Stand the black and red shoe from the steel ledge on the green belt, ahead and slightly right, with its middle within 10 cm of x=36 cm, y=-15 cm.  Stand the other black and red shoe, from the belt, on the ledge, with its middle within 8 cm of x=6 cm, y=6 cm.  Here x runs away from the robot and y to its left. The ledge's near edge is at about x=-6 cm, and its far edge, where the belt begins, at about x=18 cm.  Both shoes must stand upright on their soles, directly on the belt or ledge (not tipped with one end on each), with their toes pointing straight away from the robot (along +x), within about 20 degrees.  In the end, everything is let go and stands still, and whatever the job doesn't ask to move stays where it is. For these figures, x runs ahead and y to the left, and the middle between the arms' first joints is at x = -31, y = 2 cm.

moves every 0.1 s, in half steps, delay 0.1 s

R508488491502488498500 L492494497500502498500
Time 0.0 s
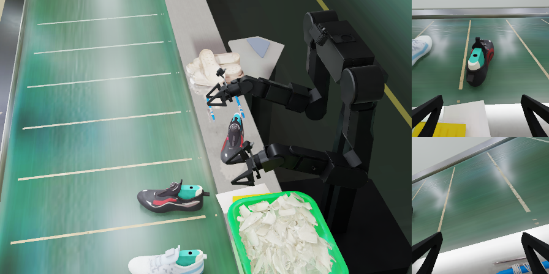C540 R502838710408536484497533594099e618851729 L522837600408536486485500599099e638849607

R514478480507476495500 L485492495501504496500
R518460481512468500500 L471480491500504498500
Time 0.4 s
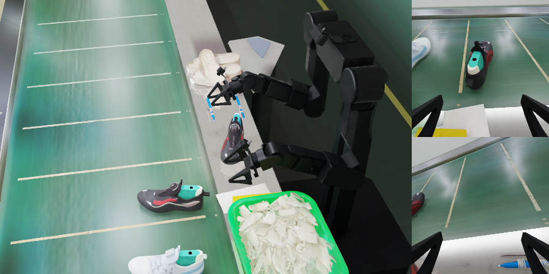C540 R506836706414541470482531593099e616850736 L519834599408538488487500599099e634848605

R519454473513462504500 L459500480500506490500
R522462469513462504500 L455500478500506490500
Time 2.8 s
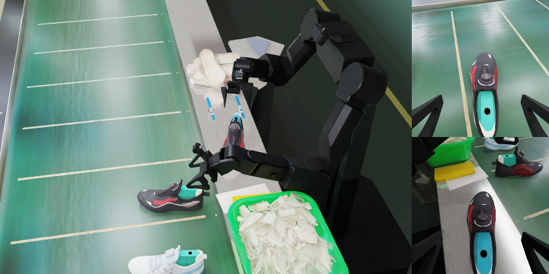C540 R532823676486554417401500517099e582831770 L486830588417555505506501600099e598834586

R492508509e489484516 L496512497
R492510511 L496512497
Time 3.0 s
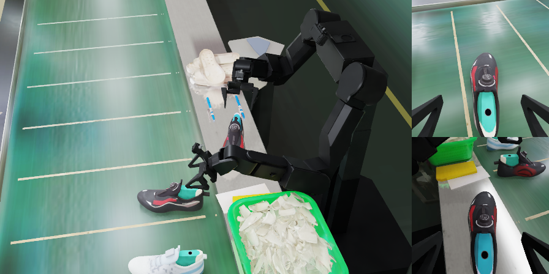C540 R533823676487555418401500515099e581831770 L486830588417555505506501600099e598834586

R493506505 L496510497
R493506505 L496512497
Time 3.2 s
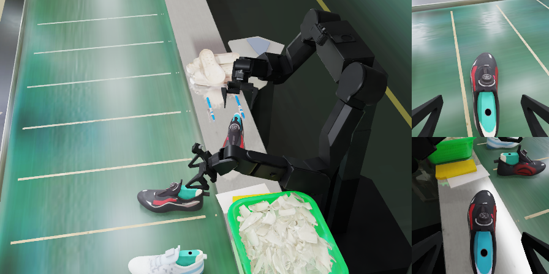C540 R533824676487556418401499515099e581830771 L486830588417556505506501600099e598834586

R493506505 L496510497
R493506505 L496512497
R493506505 L496512497
R493506505 L496510497
R493506505 L496510497
R495504505 L496510497
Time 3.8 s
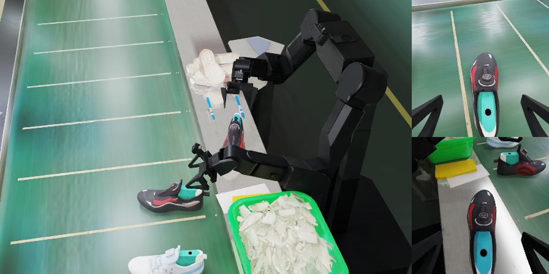C540 R532824676488556418401500515099e581830771 L486830588417556505506501600099e598834586

R497504504 L496510497
L496510497
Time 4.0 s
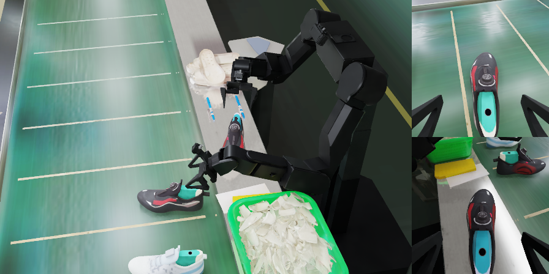C540 R532824677488556418401500515099e580830771 L486830588417556505506501600099e598834585

L498508498
L498504498
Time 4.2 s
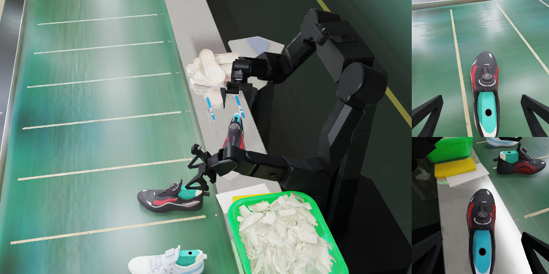C540 R532824677488556418401500515099e580829772 L485831588418556505506500600099e598834585

hold
hold
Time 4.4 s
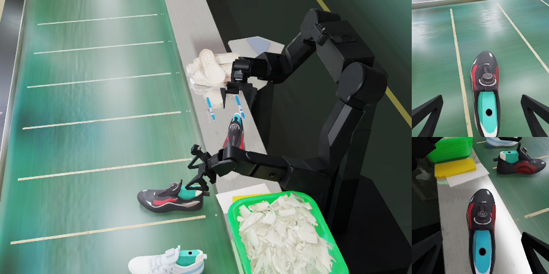C540 R532824677488557418401500515099e580829771 L485831588418557505506500600099e598834585

R497524493508500499500 L491526506499500492500
R497550485517500497500 L483550513499498484500
R498560479517498495500 L481564517498498479500
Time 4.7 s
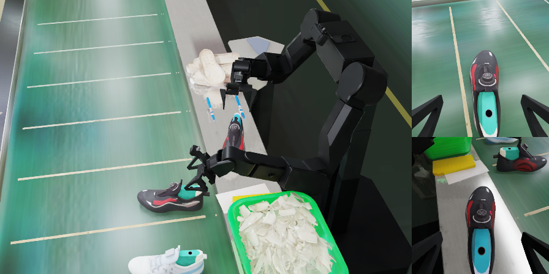C540 R531828677487560421401499515099e580829771 L484834587419559504506501600099e597833585

R501550474511498496500 L482560521501500484500
R501540474507498497500 L484552523502500486500
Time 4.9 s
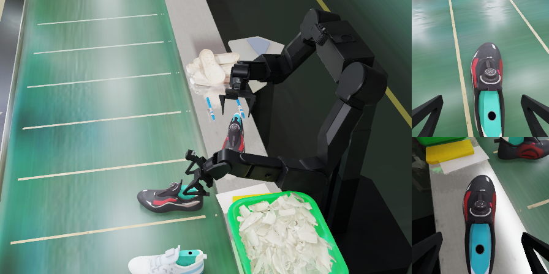C540 R531834676488566426401500515099e579830770 L483839588423564503505502600099e595832585

R504520478e492502490 L489532514501500492500
R503518482e493500495 L491524515501500496500
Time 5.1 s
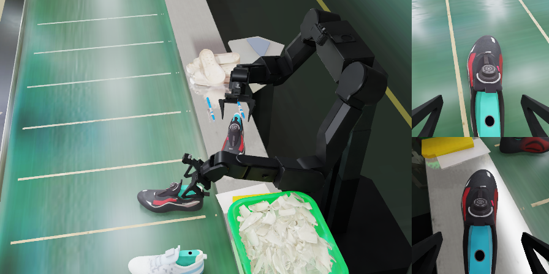C540 R531837674490568427401500514099e579830769 L482844589426567503505501600099e593832586

R500520488502498500500 L492524513499500496500
R499524494504500499500 L491528515
